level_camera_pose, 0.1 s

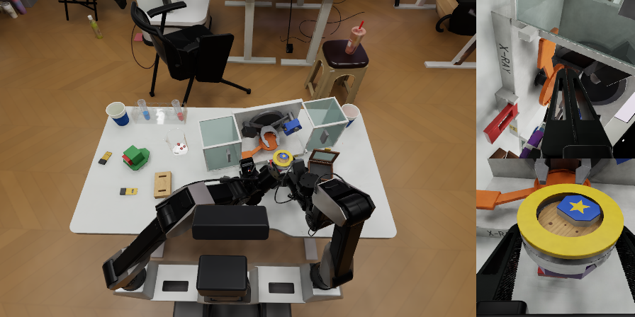R 170 801 458, -32 20 93, 95 -1 32, 72. L 35 799 460, -12 44 89, -23 -88 41, 0. Camera 896, 1 86 51, 100 -1 0
R542700364468520593595499532072 L509700365488544589477412541000

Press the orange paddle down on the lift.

R542700364468520593595499532055 L512700366492545589472414541000
